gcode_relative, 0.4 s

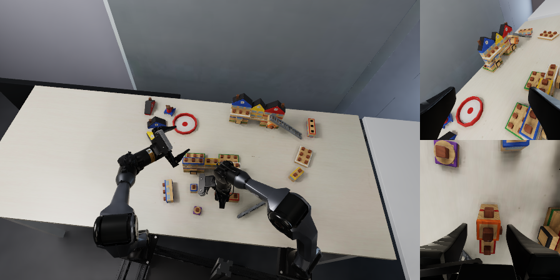R 223 4 67, -1 -1 -100, 100 2 -1, 55. L 358 191 236, 71 -64 -29, -70 -60 -39, 97. Camera -120 43 1056, 51 3 -86, 10 -99 3

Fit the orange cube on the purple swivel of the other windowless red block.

T1 G91 G1 X-0.3 Y-0.1 Z-9.5 A0.0 B0.0 C0.0 S55.2
T2 G91 G1 X0.0 Y0.0 Z0.0 A0.0 B0.0 C0.0 S97.1
